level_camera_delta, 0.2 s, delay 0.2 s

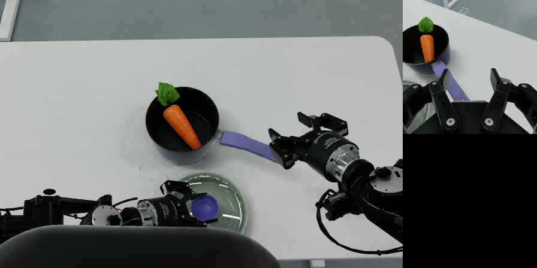R 168 723 338, -40 59 70, 87 0 50, 67. L 13 858 203, 72 64 28, -36 0 93, 58. Camera 924, 0 91 40, 100 0 0

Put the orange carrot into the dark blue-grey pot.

R500500500500500500501 L500500500500500500526
